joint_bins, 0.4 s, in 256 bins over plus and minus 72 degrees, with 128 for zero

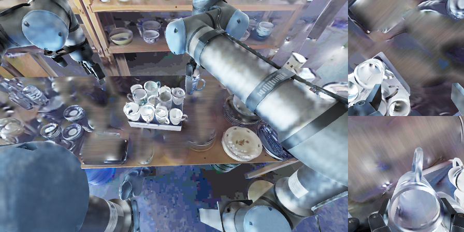R joints -61 -105 -77 -88 90 147, 592 -126 294, -1 0 -100, -87 49 0, 66. L joints -76 -95 -86 -88 90 -124, 551 300 312, 0 0 -100, 68 74 0, 88. Camera 69 -3 763, 53 -4 -85, -4 -100 2

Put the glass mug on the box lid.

139 134 124 126 128 135 77 138 132 126 126 128 138 255
